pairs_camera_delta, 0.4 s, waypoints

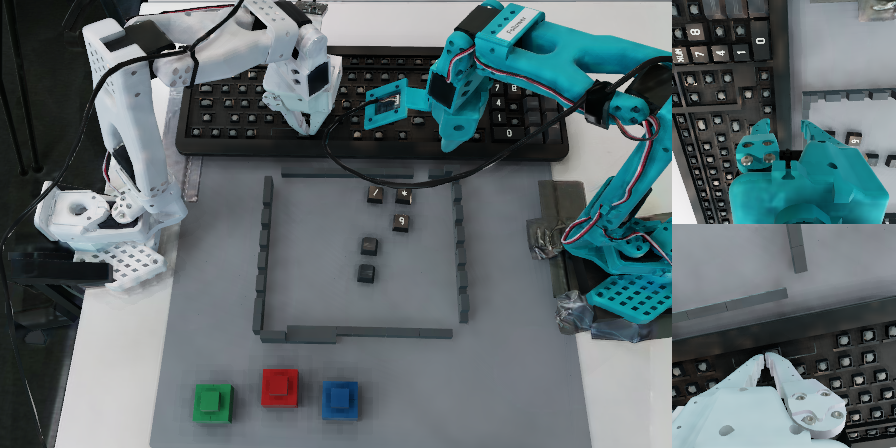R -45 -111 666, 1 42 91, -97 -20 11, 0. L 115 -97 621, 2 40 92, -7 92 -40, 28. Camera 582, -1 -42 -91

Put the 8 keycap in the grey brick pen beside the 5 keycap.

R: position x=+0 y=+0 z=+0 | L: position x=+68 y=-54 z=+31 rotation rx=-1.2 ry=+0.3 rz=-2.0 grip=+1
